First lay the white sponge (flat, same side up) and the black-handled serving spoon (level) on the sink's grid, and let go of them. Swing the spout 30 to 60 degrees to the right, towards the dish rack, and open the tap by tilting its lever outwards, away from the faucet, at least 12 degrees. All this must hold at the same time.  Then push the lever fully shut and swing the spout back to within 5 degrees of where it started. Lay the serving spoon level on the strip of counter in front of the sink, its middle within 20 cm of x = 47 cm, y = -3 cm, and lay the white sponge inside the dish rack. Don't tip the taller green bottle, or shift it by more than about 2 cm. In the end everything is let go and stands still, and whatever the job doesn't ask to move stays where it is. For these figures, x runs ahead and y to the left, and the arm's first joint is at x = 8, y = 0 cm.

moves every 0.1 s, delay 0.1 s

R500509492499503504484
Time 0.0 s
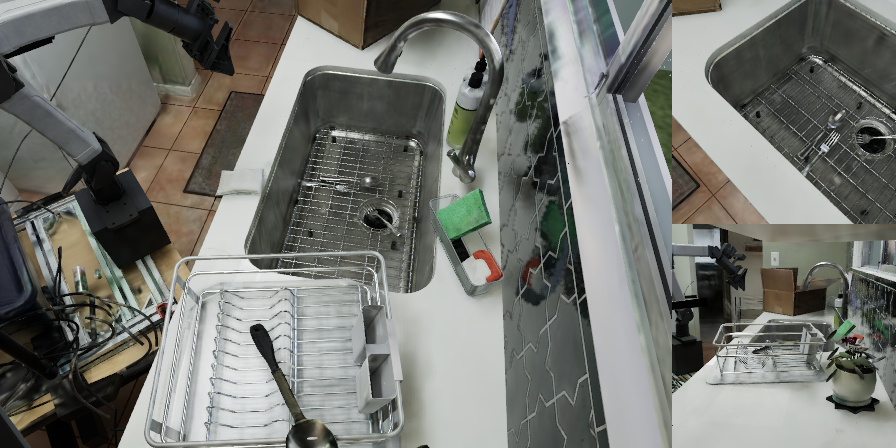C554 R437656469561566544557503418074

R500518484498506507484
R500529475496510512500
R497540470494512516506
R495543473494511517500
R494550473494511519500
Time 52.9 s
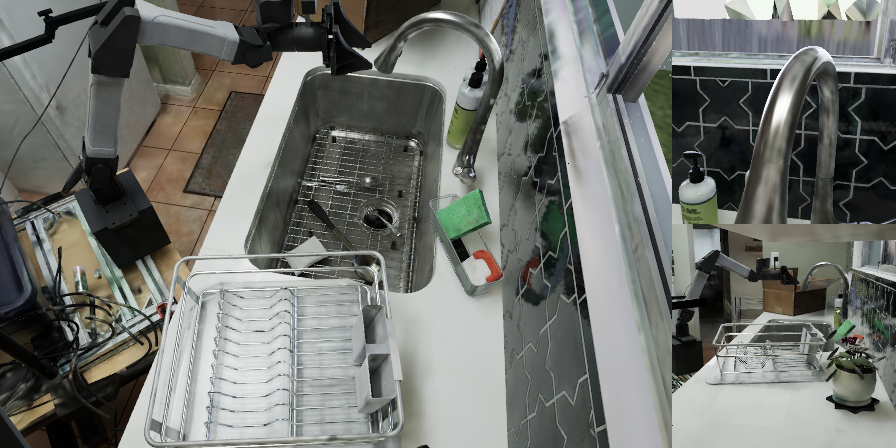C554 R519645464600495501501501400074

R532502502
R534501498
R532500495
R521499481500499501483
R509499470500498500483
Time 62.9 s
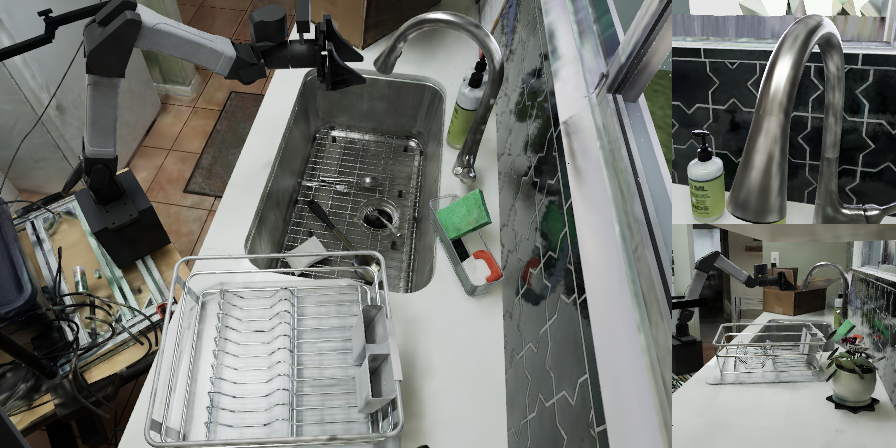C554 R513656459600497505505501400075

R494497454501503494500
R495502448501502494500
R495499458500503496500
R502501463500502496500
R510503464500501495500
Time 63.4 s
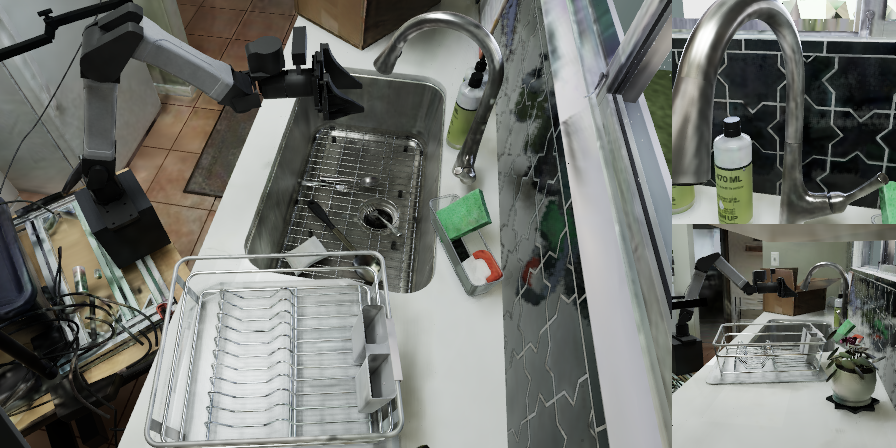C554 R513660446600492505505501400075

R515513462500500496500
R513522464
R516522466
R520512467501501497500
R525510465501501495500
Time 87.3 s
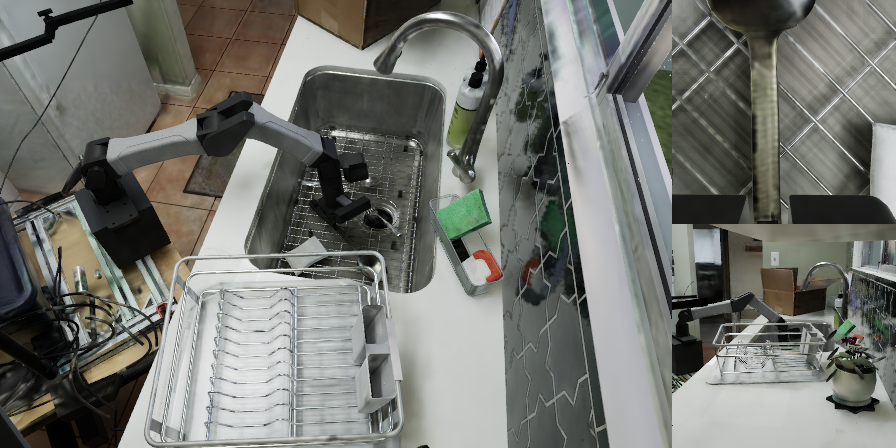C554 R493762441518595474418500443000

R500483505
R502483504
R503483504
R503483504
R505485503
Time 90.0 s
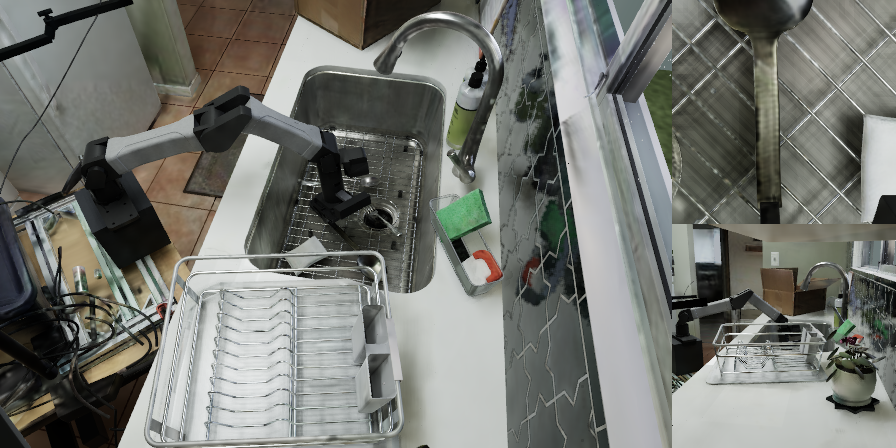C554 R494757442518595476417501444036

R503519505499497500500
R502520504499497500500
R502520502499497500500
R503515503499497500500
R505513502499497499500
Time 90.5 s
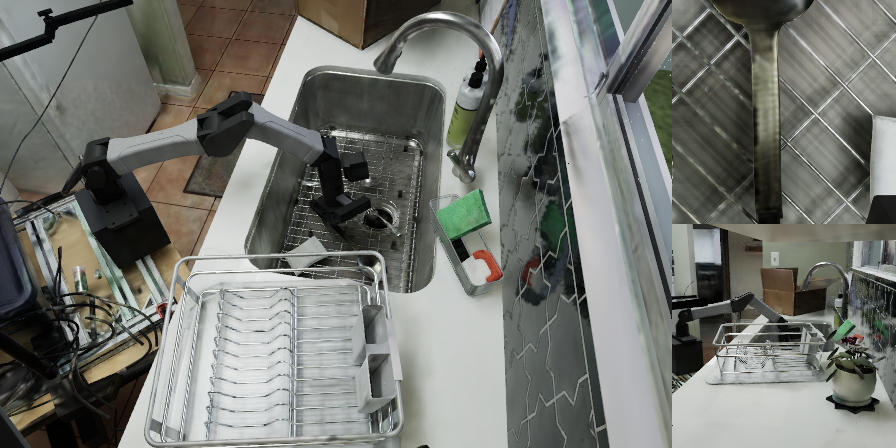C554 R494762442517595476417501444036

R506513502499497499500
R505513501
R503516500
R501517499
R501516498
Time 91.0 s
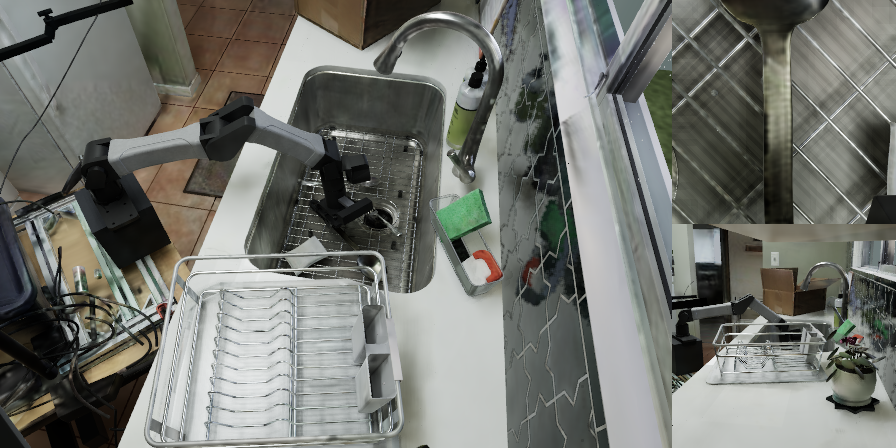C554 R495764442519595476418502443036

R501513498
R501509499
R502507499
R502507499
R502507499
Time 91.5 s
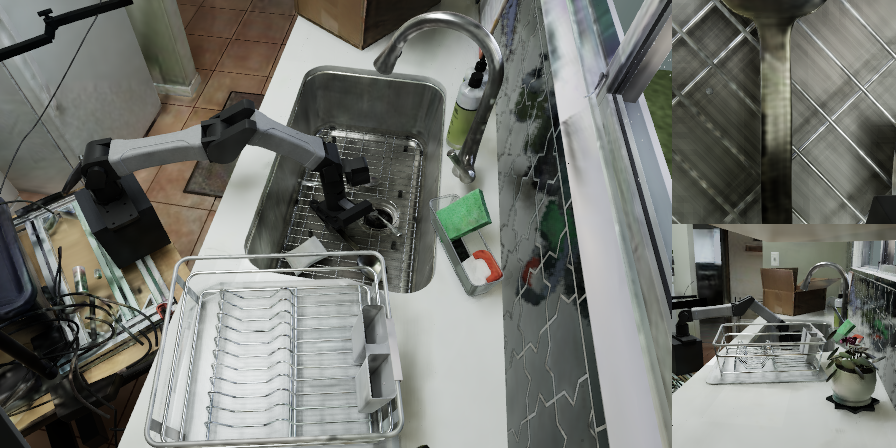C554 R495766442519595476418502442036

R500507499
R499506498
R500503499
R501500499
R501498499
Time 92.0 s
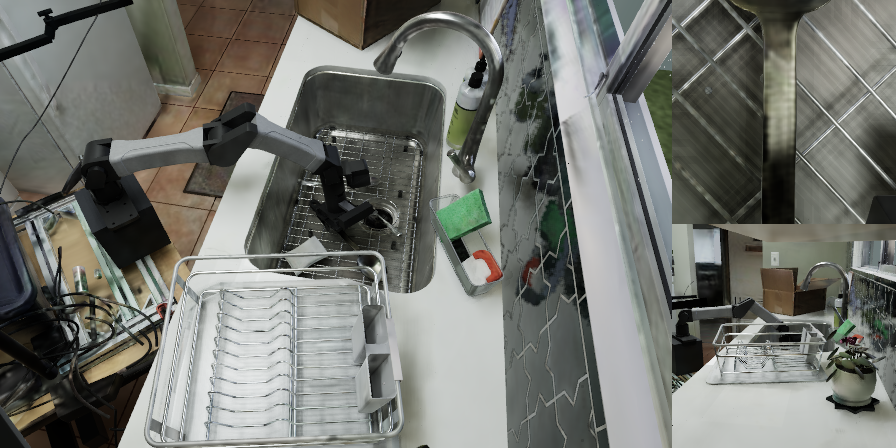C554 R495768442519595476419501441036

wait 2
R500498501
R500497501
R499496501
R499494501
R499493502
R499491502
R499491502
R499491502
R500491502
R500491502
R501490502500501499465
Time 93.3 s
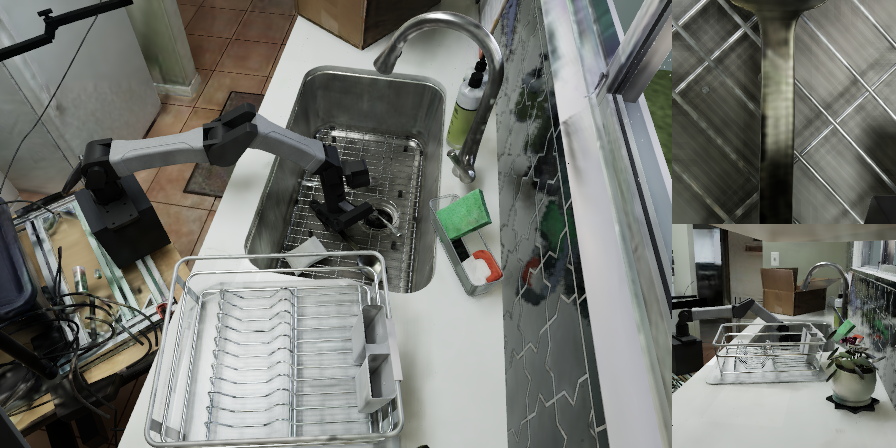C554 R495768441518595475419500441036

R500491502500501499465
R501491500500501499481
R503491499500503499486
R505492500500503498486
R507492500500503497486
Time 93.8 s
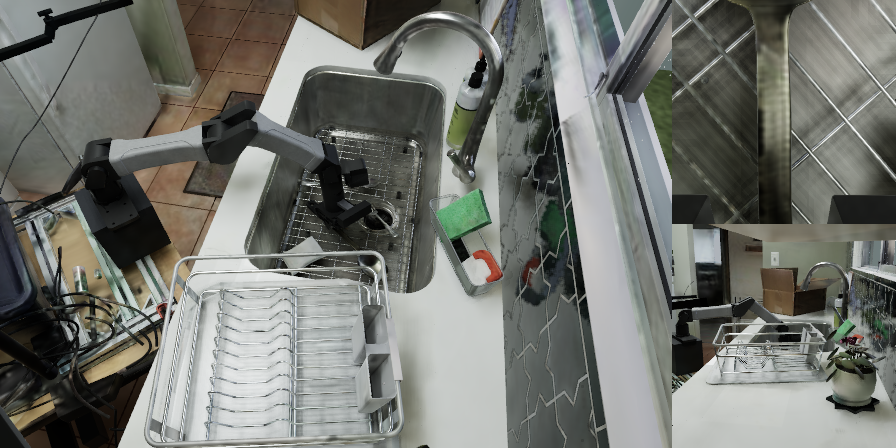C554 R493768442518595476420499440016

R507492500500503497490
R505492500500502498490
R505492500
R506492500
R506493501
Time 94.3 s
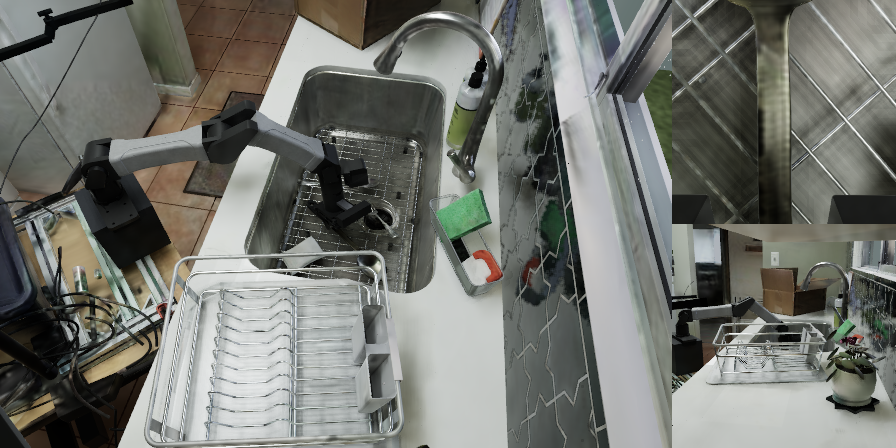C554 R493768442517595475420499440016

R506493501
R506493501
R506493501
R506493501
R506493501
R506493501
R506494501
R506494501
R507494501
R509494502
R511494502
R511498502
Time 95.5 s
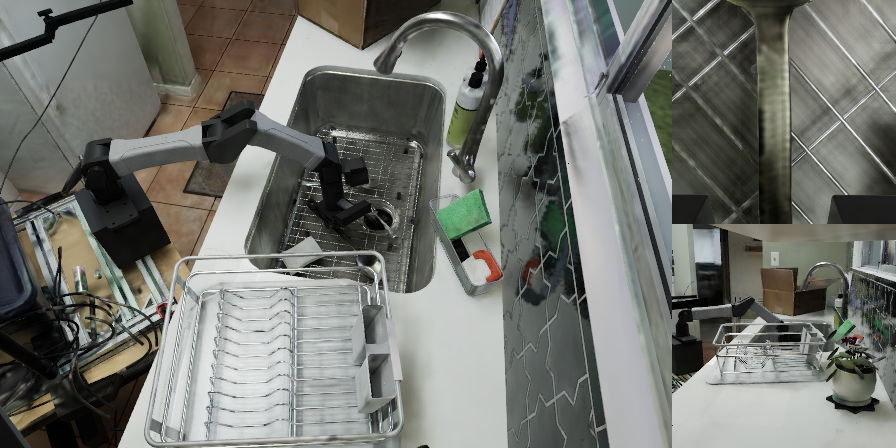C554 R497763443520595474418502443015

R498514501500497502490
R482533499500496508490
R473545497499495511490
R473549498499495511490
R472551498499495512490
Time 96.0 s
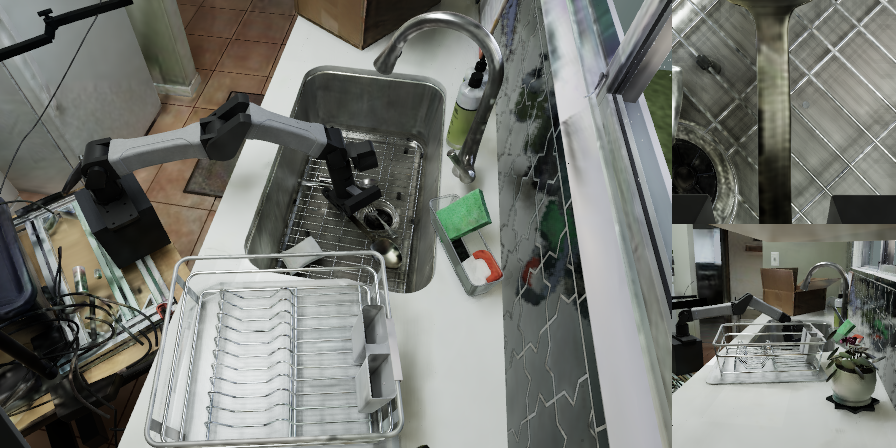C554 R504755444527593475417510445015

R471553497499494512490
R467559496499494513490
R462565496499494515490
R462565496499494515490
R463564496499494515490
R463564496499494514490
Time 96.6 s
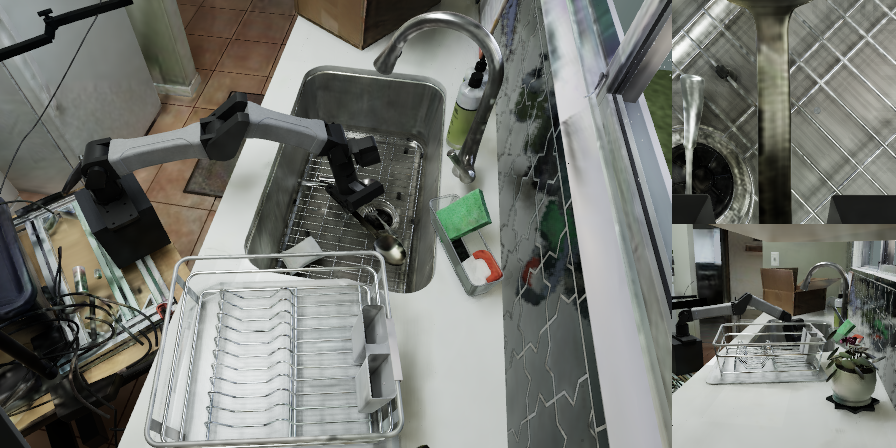C554 R506753444529592475417511446015

R464561496499494514490
R468551497499495512490
R472542497499497511516
R479530497499498508516
R488517498500499504515
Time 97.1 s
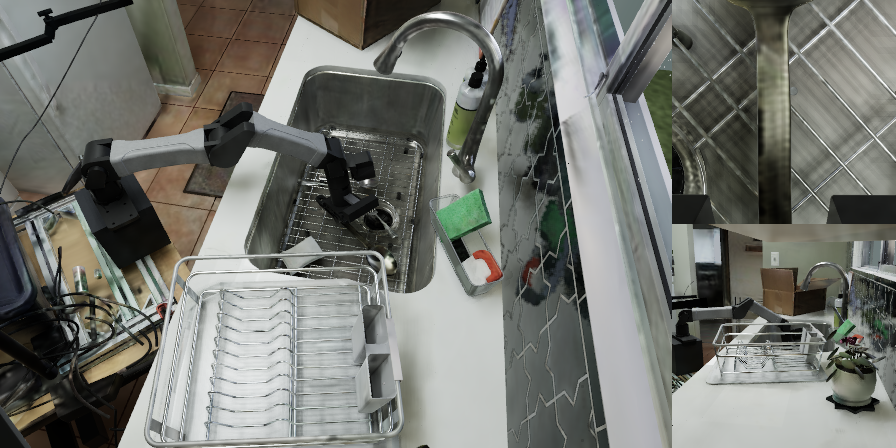C554 R499765443521595476419503442031

R493509499
R493509499
R493509499
R493509499
R493509498
R493509498
R493509499
R493509498
R493509498
R492508498
R492507498
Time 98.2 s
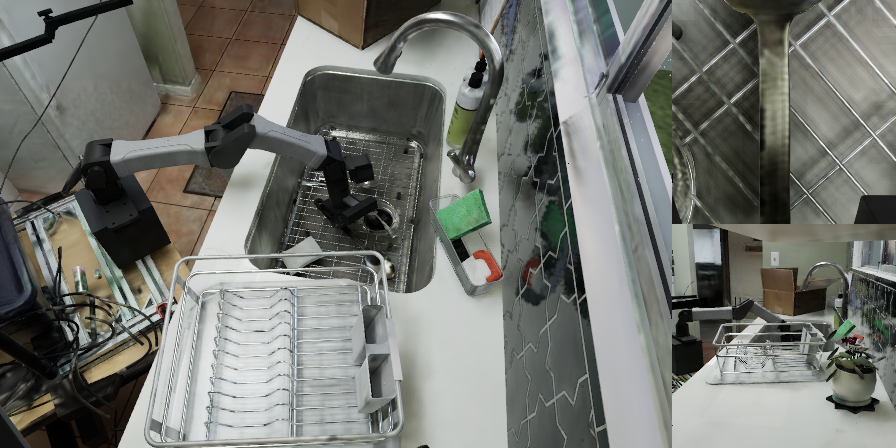C554 R499765443521595476420503441031

R491505498
R491503498500501503500
R491502498500501503500
R490500499500501503500
R490498498499501503500
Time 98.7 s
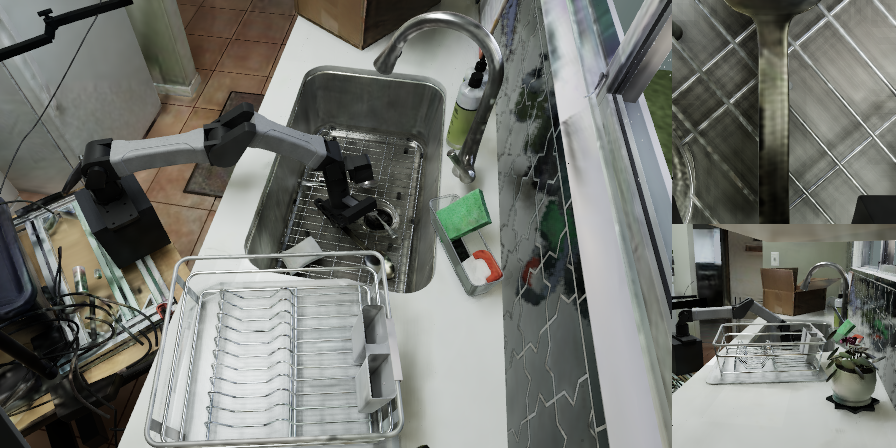C554 R498765443522595476420503441030

R491496499
R493496499
R494496500
R498494500
R504490501
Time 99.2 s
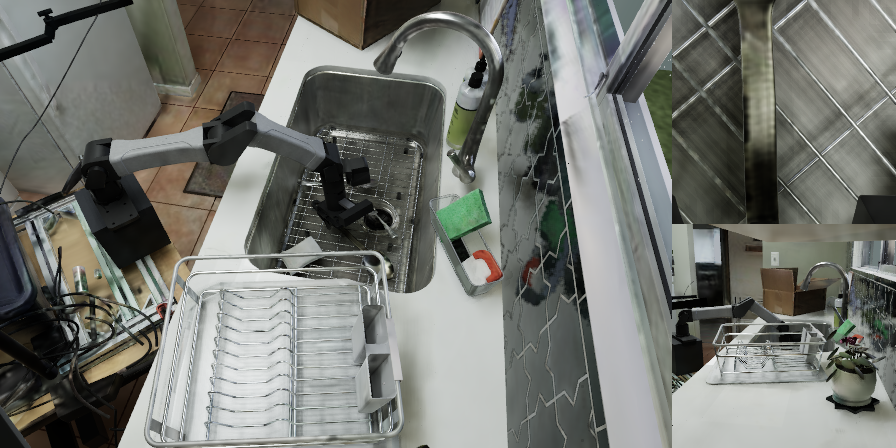C554 R494767442518595475420500441030

R504489501
R505489501
R505489501
R506489501
R507489501
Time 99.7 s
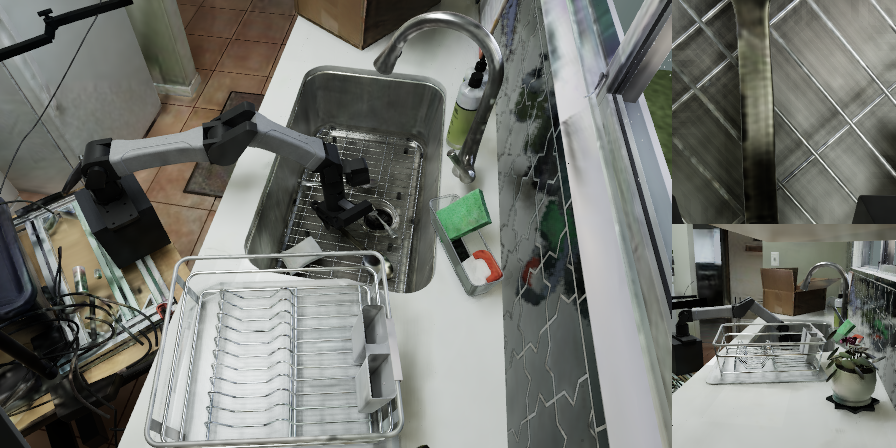C554 R494767442517595475420499441030

R506489501
R506490501
R505494501
R502498500
hold
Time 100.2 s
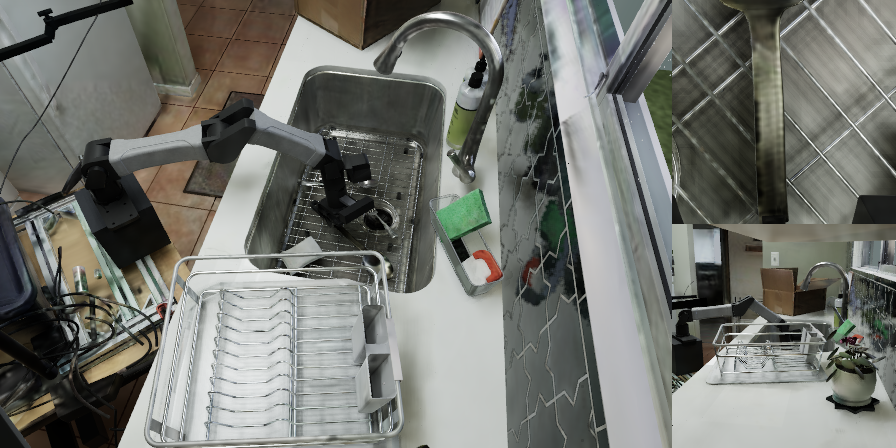C554 R496764443519595475419501441030

R500502499
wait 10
R501502500
R502503500500498500500
R504504499500497500500
R502507499500495501500
R497511498500495502500
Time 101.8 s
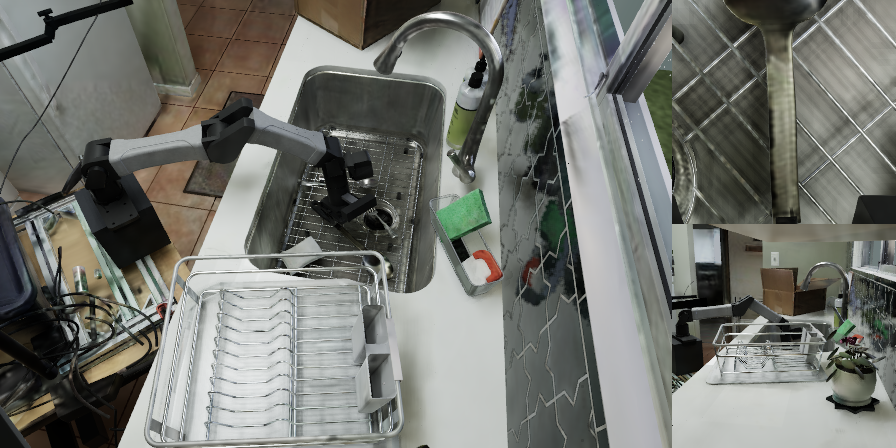C554 R499761443523594476420504441030

R491516497500496504500
R489517497500497505500
R490517498500498504500
R490517498500498504500
R492514498500498503500
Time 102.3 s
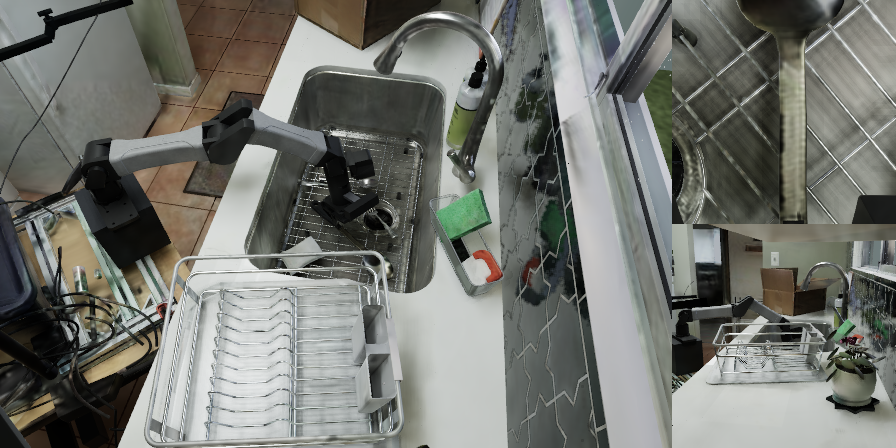C554 R499762443523594476421503438030

R492513498500499503500
R492513498500499503500
R496507499501500502500
R499502500501500501500
R501499500501501500500
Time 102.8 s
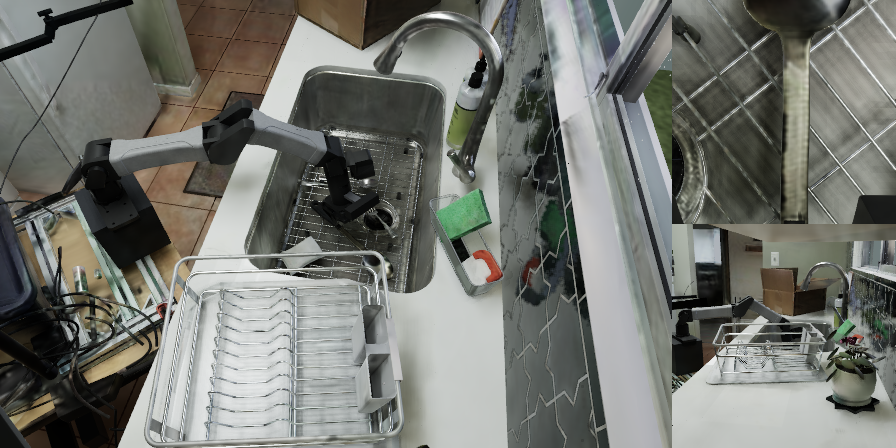C554 R499762443523595476422503437030

R503495500501501499500
R503494500
R504494500
R504494500501501498515
R504494500501501498515
R503493500501501498506
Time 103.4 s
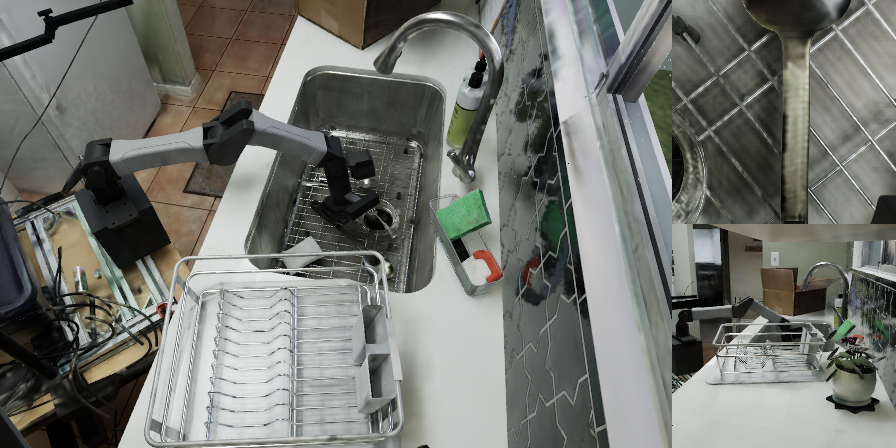C554 R499762443523595477422503437047

R502493501
R502492501
R505489502
R504491501
R505491501500501498500
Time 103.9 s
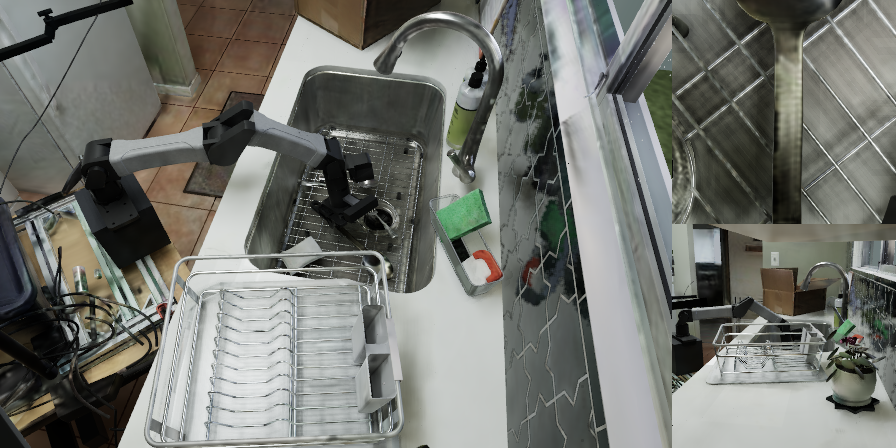C554 R498764442521595477422502437043

R504492501500501499500
R505493501
R506493501
R505495501500500499500
R504498501
R503499501
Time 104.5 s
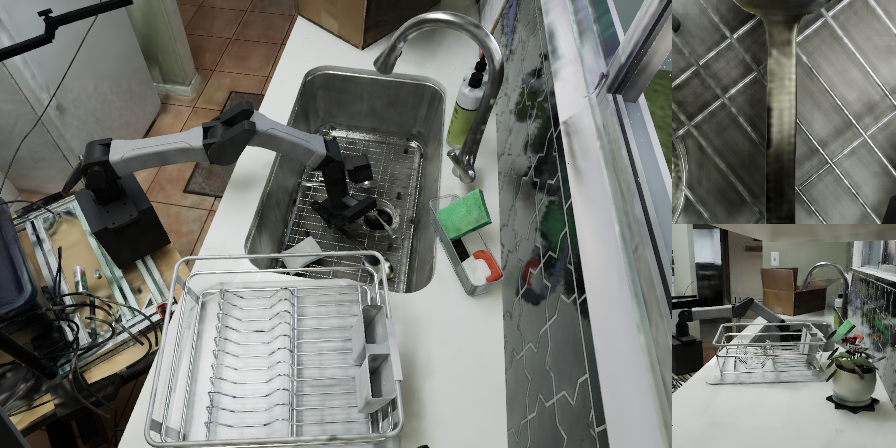C554 R497764442520595477422501437043

R501502500500501500500
R501502500
R501502500
R502502500
R501503500
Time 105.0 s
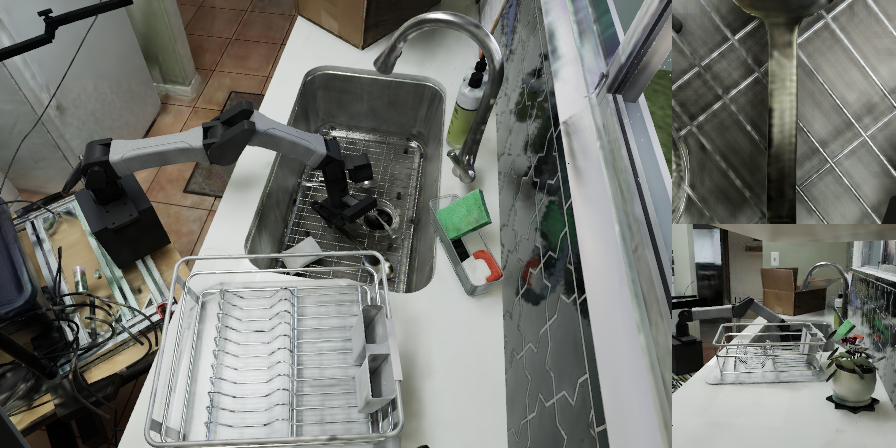C554 R497764442520595477422501437043

R501503500
R501503500
R500504500
R499505500
R497506499
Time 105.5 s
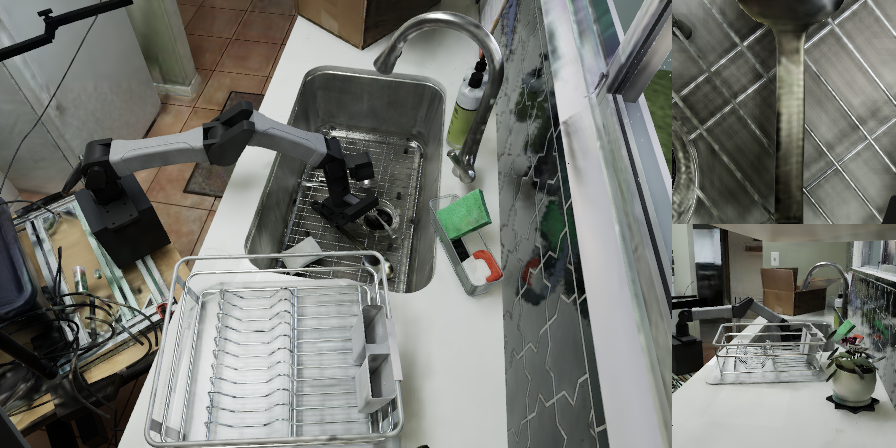C554 R498763443521595477422502438043

R497505499
hold
hold
hold
R500499500500499500460
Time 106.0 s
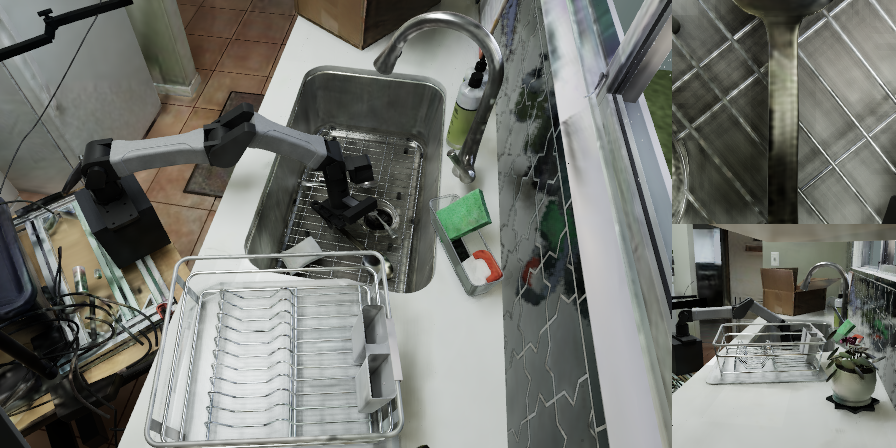C554 R497765442520595477422501438043

R500500500500499500460
R500500500500499500472
R500500501500499500487
R500500501500499500487
R499500501500499500487
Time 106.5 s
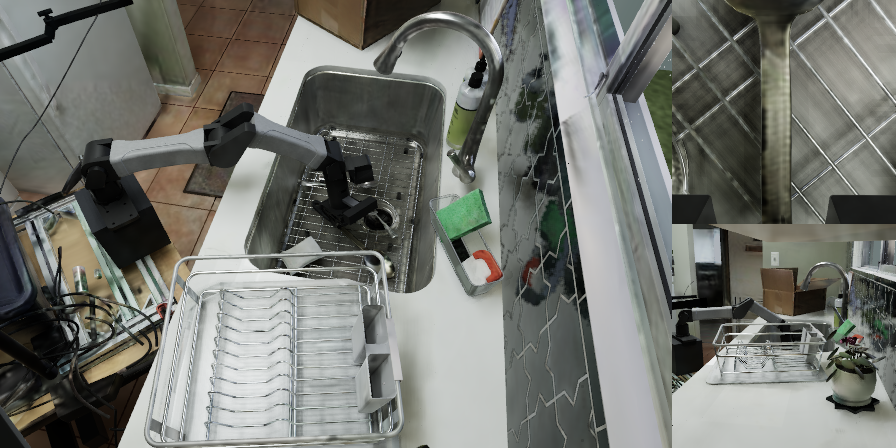C554 R497765442520595477422501438015

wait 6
R500498501
R501496501500500499490
R503493501
R504491502
R504488502
R503484501
R502479501
R500473501
R502468501500500499490
